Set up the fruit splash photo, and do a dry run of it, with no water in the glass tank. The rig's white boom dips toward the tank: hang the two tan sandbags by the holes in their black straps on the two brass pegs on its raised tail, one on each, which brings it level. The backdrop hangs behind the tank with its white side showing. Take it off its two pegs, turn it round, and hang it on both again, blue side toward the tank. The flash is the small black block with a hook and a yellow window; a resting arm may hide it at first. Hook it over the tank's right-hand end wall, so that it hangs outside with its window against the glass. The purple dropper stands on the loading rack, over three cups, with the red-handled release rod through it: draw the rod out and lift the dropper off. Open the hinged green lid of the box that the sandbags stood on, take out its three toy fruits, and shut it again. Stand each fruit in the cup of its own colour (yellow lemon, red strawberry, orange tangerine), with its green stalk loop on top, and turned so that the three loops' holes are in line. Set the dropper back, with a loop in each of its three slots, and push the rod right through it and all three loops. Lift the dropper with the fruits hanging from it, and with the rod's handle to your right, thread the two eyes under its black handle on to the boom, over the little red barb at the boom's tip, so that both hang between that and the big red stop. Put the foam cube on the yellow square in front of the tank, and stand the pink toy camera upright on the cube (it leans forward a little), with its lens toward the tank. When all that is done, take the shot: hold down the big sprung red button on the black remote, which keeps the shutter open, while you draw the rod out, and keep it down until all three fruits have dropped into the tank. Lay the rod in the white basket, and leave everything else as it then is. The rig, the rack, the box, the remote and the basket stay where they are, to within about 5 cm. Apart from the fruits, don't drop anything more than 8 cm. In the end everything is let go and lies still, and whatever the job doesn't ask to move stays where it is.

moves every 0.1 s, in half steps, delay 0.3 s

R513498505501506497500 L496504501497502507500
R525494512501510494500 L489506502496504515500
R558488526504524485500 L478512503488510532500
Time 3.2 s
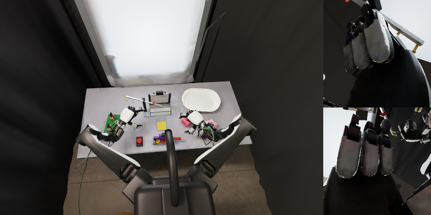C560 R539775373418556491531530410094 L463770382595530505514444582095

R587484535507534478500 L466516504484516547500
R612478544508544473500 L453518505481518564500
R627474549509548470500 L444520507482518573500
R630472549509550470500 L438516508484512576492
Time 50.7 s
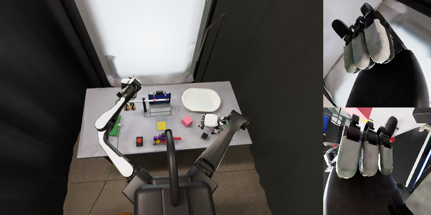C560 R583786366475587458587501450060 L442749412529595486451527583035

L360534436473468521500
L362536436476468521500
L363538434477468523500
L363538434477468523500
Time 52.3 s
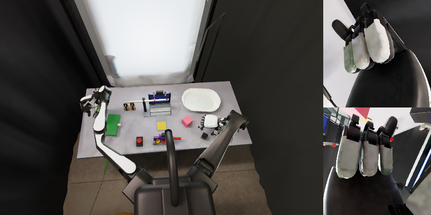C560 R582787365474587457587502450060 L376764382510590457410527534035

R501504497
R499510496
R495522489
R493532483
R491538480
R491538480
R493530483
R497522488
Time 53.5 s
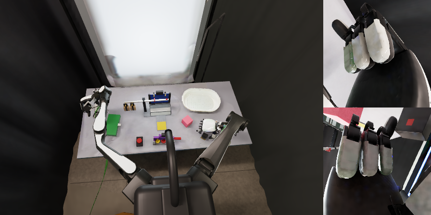C560 R580796361474587457587502450056 L376764382510590457410527534035

R500500500500500500466
R500500500500500500466
R499494498
R500486500
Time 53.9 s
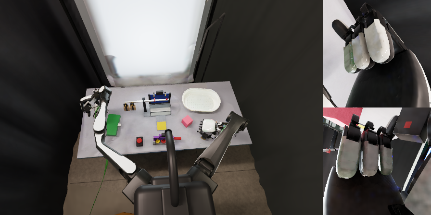C560 R581796360475587457587501450037 L376764382510590457410527534035

R500466500
R499450503
R481432525518520498490
R462420548531540496490
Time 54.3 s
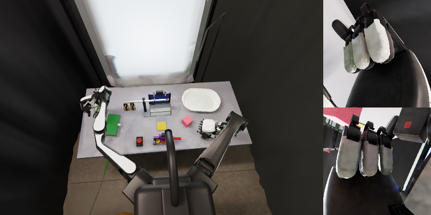C560 R580795360474587457587501450037 L376764382510590457410527534035

R438430566535554498490
R425444578538558499490
R414460583532556505490
R412470577523552513490
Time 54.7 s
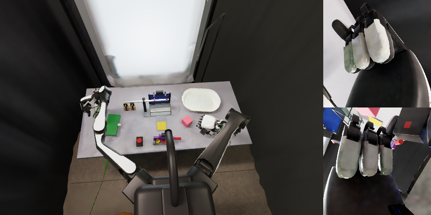C560 R576784367470592475576507436037 L376764382510590457410527534035

R412480584513544515490
R406490583502538518490
R401500589492534520490
R393508592481530525490
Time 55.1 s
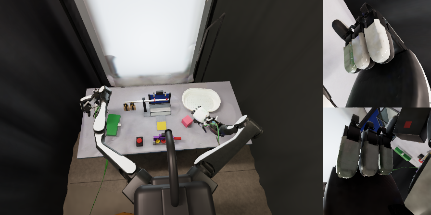C560 R563777385468594510548525416037 L376764382510590457410527534035

R395518588472522524490
R398520584470518523490
R398526574467516522490
R394528565465514524490
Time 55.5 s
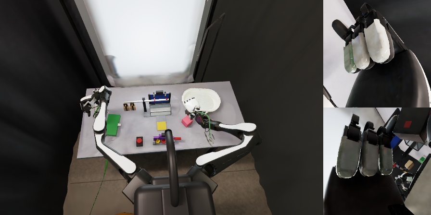C560 R549777402463592513524522405037 L376764382510590457410527534035

R409526540475510517490
R424522520486506512490
R453516505495502506490
R473508504
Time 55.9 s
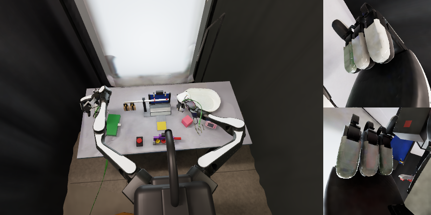C560 R533783415454589498511504401037 L376764382510590457410527534035

R493502504
R501500504
R503500505
R502500503
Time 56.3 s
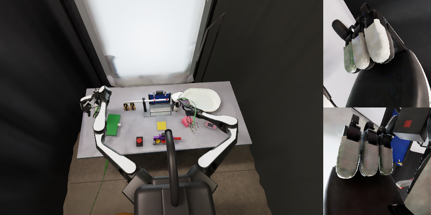C560 R524786416451587494510499401037 L376764382510590457410527534035

R502498503
R502498503
R502500503
hold
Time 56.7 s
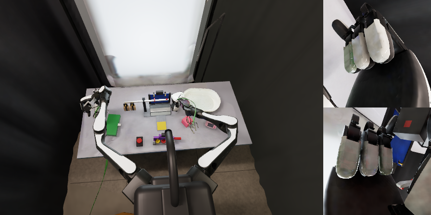C560 R524786416451587495509499400037 L376764382510590457410527534035

R502500503
R502498503
R505498504
R502498503
hold
R498500504500498500490
R493498504501496502490
R490498507501494502490
R488498508501494502490
R492504506
R495508503
R498518501
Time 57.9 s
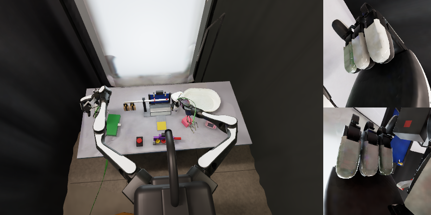C560 R524786417451587494512500401037 L376764382510590457410527534035

R500526500
R500526500
R500520500
R500510500502500499524
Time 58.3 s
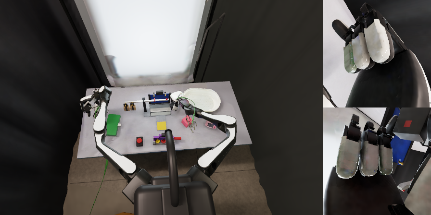C560 R522787418449586495512501401037 L376764382510590457410527534035

R501504502502500499524
R501500502500500500519
R500500500500500500512
R500500500500500500508
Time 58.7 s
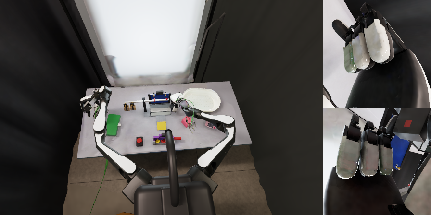C560 R523791418450586494513501401041 L376764382510590457410527534035

R500500500500500500506
R500500500500500500505
R500500500500500500505
R500500500500500500505
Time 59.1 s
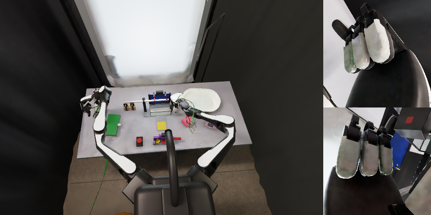C560 R523791418450586494513501401051 L376764382510590457410527534035

R504494502500500500505
R508488502
R516472502
R525458505
R534452501506498501500
R539452497509494503500
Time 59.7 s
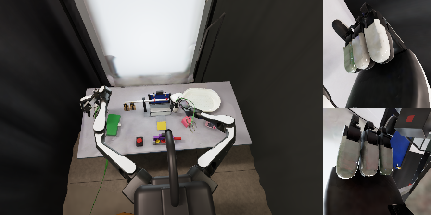C560 R523790418450586494513500401052 L376764382510590457410527534035

R548470482512488499510
R553484471514484495509
R555498460513480491518
R559508455513480487516
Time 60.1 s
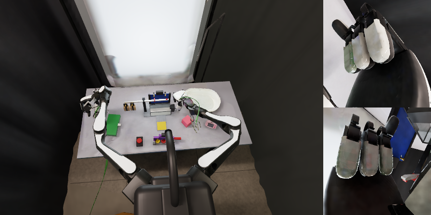C560 R528781417449586496516505401053 L376764382510590457410527534035

R562508456510480483522
R561506454507478486518
R559506455504478485520
R561508458506476481516
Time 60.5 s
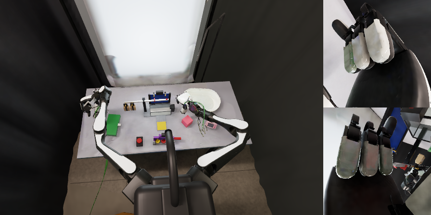C560 R536780410450587496528512405065 L376764382510590457410527534035

R542502476504484488511
R534504479501484487508
R529506478499484488506
R530508480501482487505
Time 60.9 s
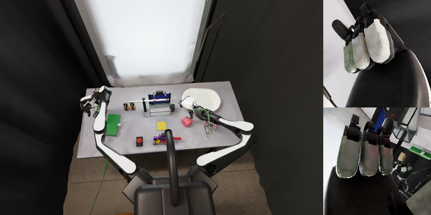C560 R545781401457590491542511410081 L376764382510590457410527534035

R523506487502490492505
R518506490500490493505
R512508489498490494500
R514510493500488490500
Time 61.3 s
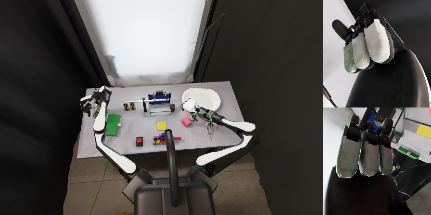C560 R548782397464592485552507415083 L376764382510590457410527534035

R512510492499490491500
R511508495498492494500
R509510496499492496500
R509512496498490494500
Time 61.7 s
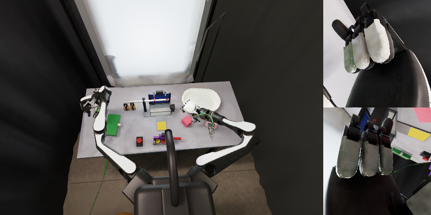C560 R550784394469593482559504419084 L376764382510590457410527534035

R504510495498494497500
R503504501
hold
hold
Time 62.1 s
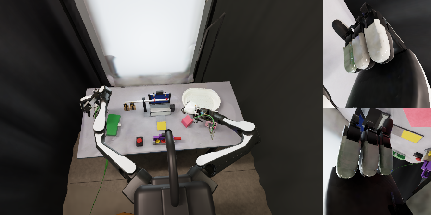C560 R552786393473594479563500422084 L376764382510590457410527534035

hold
R500506500
R499512498
R494524495
R492534491
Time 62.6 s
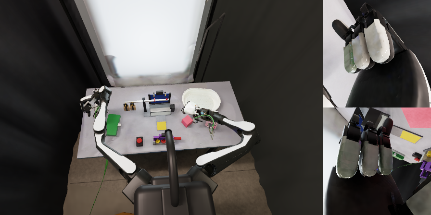C560 R552786393473594479563500423084 L376764382510590457410527534035

R488540489
R487542487
R488532489
R492524491
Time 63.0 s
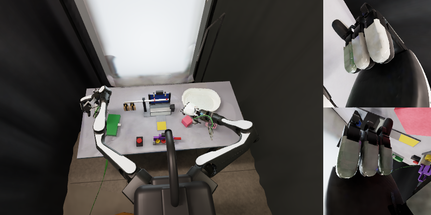C560 R552790393474594480563501423084 L376764382510590457410527534035

R495512496500500500460
R499504498500500500460
R499500498500500500460
R499500498500498500460
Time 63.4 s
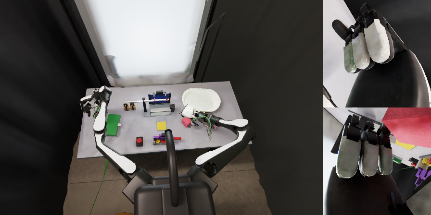C560 R550796391473594479563500423080 L376764382510590457410527534035

R499500498500500500460
R500500500500500500460
R499500498498500501460
R499492498
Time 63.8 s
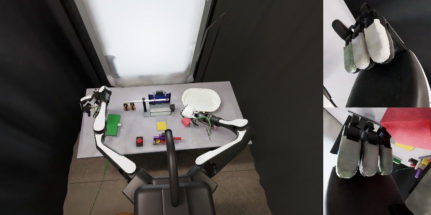C560 R550796391474594479563501423055 L376764382510590457410527534035

R500484500
R501464502
R498444501
R457438498508474504490
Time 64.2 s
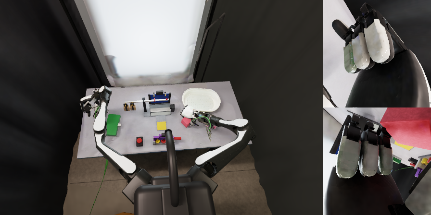C560 R550796391474594478564500423055 L376764382510590457410527534035

R421442494513448508490
R380466487513432508490
R359486485510428508490
R346500484505426504490
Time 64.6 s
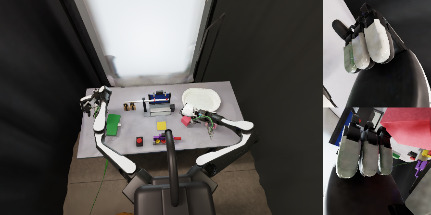C560 R546787389475594476571501429055 L376764382510590457410527534035

R340504481503426501490
R352512482502430496490
R366520480501436494490
R405524485501452494490
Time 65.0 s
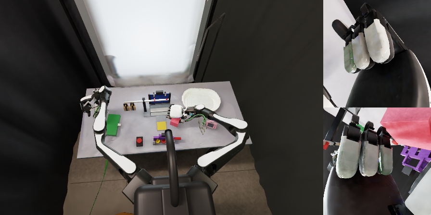C560 R522785386485594469595505469055 L376764382510590457410527534035

R437524489499468496490
R471514496498484497490
R488506501
R497500502
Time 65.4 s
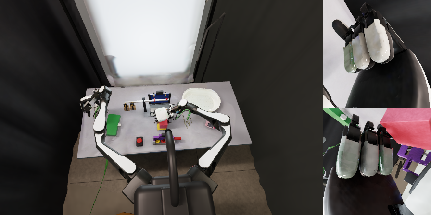C560 R502789383501594466600501506055 L376764382510590457410527534035

hold
hold
hold
hold
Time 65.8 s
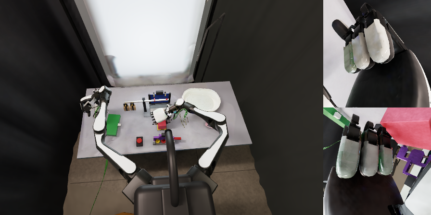C560 R500790383504594466599500510055 L376764382510590457410527534035

R497508507
R498516511502500503490
R498522508
R501524502
R502518499499500498533
R499508498499500498533
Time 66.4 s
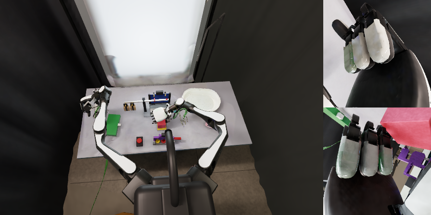C560 R499791385502594467599502510055 L376764382510590457410527534035

R499502498500500500527
R499502498500500500516
R499500498500500500511
R499500498500500500508
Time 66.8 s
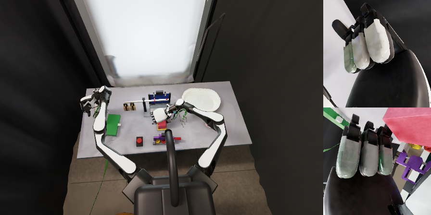C560 R499793385502594467599501510069 L376764382510590457410527534035

R499500498500500500506
R500502500500500500505
R500502500500500500505
hold
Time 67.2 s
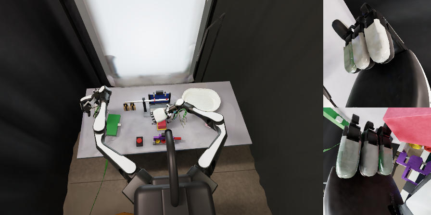C560 R499793385502594467600501510078 L376764382510590457410527534035

R499492496
R501484494
R502466489
R503446486
R523440480517476503500
R542442474533452502500
R565460475540444499492
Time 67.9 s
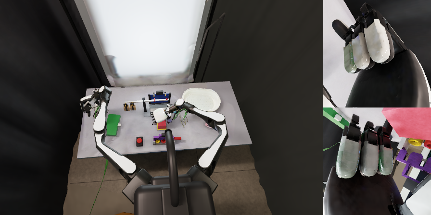C560 R500790383503594466599500510079 L376764382510590457410527534036

R574476481548444499492
R579484478550446500483
R581486469549446501485
R577484453540442499479
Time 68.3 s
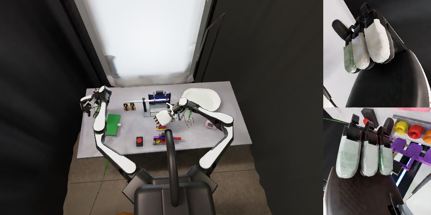C560 R507781379509599492591495540078 L376764382510590457410527534036

R574484442534438494485
R567484428527432489484
R559484419523430487490
R548494407520430494495
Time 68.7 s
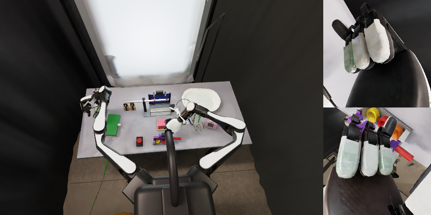C560 R521778374503596528568478570057 L376764382510590457410527534036

R538504399520428501500
R528520413519440506500
R523530431518450509500
R512528461514468510500
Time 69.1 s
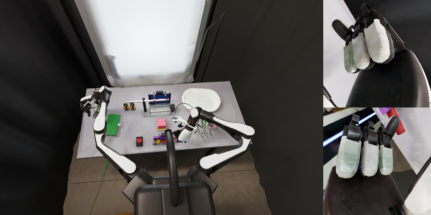C560 R529776359487589543526461588046 L376764382510590457410527534036

R508522480509482506500
R503512493504492502500
R502504496
hold
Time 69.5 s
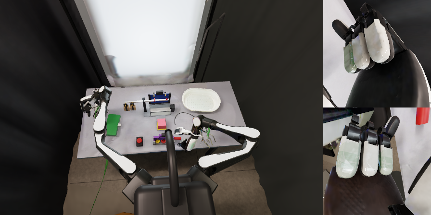C560 R532780347467582546500451587046 L376764382510590457410527534036

hold
R498506501
R497510502
R491520508
R488526515
R486532519
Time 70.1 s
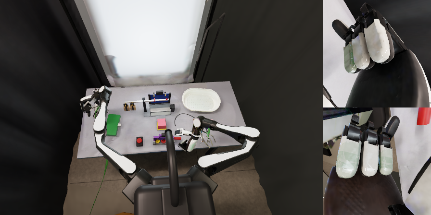C560 R532782347465582546498451587046 L376764382510590457410527534036

R486532519
R490526514
R491518508
R495510503500500500460
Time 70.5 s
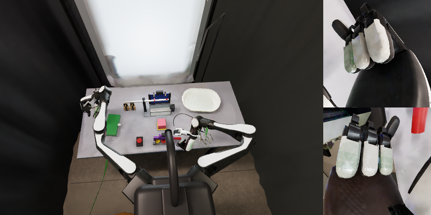C560 R530786349465582546498451587046 L376764382510590457410527534036

R498504501500500500460
R500502500500500500471
R501502502500500500486
R501500502500500500486
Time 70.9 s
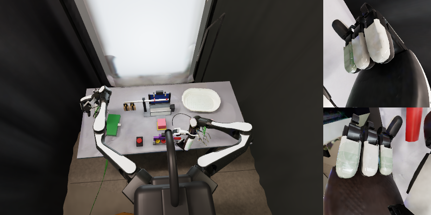C560 R529789351465582546498451587024 L376764382510590457410527534036

R501500502502500499486
hold
hold
R510502500
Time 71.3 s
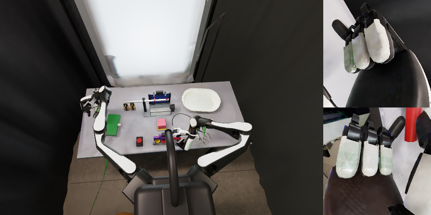C560 R529789351465582546498450587016 L376764382510590457410527534036

R517502500
R536502502
R550502502
R567502503
R579500502
R585500505498506497490
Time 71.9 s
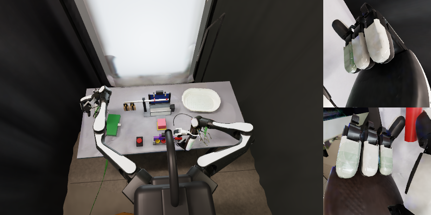C560 R532789351463581546497449586016 L376764382510590457410527534036

R587502506499506496490
R585502508499506496490
R585500508501506497490
R579500509501506497490
